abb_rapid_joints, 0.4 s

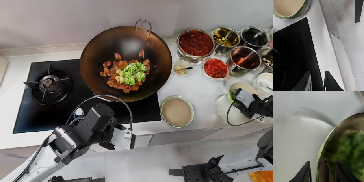R joints -52 102 62 -34 -31 -94, 293 -541 50, 55 12 -83, 64 -70 32, 30. L joints -49 72 61 -45 12 58, 186 40 180, 20 -56 -80, -89 24 -39, 18. Camera 45 3 783, 45 -5 -89, -11 -99 0
T_ROB_R: MoveAbsJ [-51.6,101.6,62.0,-33.6,-30.6,-94.3], vmax, fine, tool0;
T_ROB_R: g_MoveTo 30.2;
T_ROB_L: MoveAbsJ [-49.2,71.8,61.3,-44.9,12.4,58.5], vmax, fine, tool0;
T_ROB_L: g_MoveTo 18.5;

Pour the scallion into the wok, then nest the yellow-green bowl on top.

T_ROB_L: MoveAbsJ [-45.7,66.5,58.3,-47.9,15.7,61.7], vmax, fine, tool0;
T_ROB_L: g_MoveTo 18.6;
